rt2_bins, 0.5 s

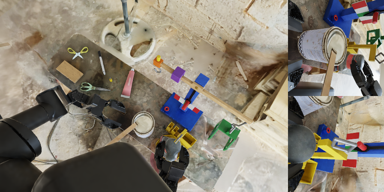R 312 -26 117, 81 34 -47, 35 -93 -6, 71. L 271 235 107, 29 -79 -54, -94 -34 0, 58. Camera 148 18 995, 29 21 -93, 58 -81 0

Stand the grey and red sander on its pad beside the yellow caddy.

0 128 128 128 128 128 128 162 128 128 128 128 128 128 75
